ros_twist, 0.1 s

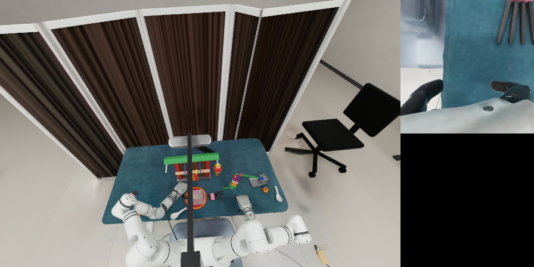R 272 -275 80, 7 27 -96, 100 5 9, 64, tips 0 90 125, -9 142 139, -14 82 80, -29 82 69, -48 84 66. L 369 79 98, -24 -45 -86, 91 -42 -3, 39, tips -4 93 116, 13 126 139, 14 82 76, 29 81 63, 47 85 58. Camera -106 -20 1255, 69 -2 -73, -7 -100 -4

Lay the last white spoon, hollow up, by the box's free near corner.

right_twist: {linear: {x: -0.034, y: -0.165, z: 0.011}, angular: {x: 0.21, y: -0.04, z: -0.50}}
right_gripper: {position: 0.070}
right_thumb: {thumb_x: 0.000, thumb_y: 0.000, thumb_z: 0.000}
right_index: {index_x: 0.000, index_y: 0.000, index_z: 0.000}
right_middle: {middle_x: 0.000, middle_y: 0.000, middle_z: 0.000}
right_ring: {ring_x: 0.000, ring_y: 0.000, ring_z: 0.000}
right_little: {little_x: 0.000, little_y: 0.000, little_z: 0.000}
left_twist: {linear: {x: 0.029, y: -0.093, z: -0.020}, angular: {x: -0.01, y: -0.07, z: -0.23}}
left_gripper: {position: 0.000}
left_thumb: {thumb_x: 0.000, thumb_y: 0.000, thumb_z: 0.000}
left_index: {index_x: 0.000, index_y: 0.000, index_z: 0.000}
left_middle: {middle_x: 0.000, middle_y: 0.000, middle_z: 0.000}
left_ring: {ring_x: 0.000, ring_y: 0.000, ring_z: 0.000}
left_little: {little_x: 0.000, little_y: 0.000, little_z: 0.000}
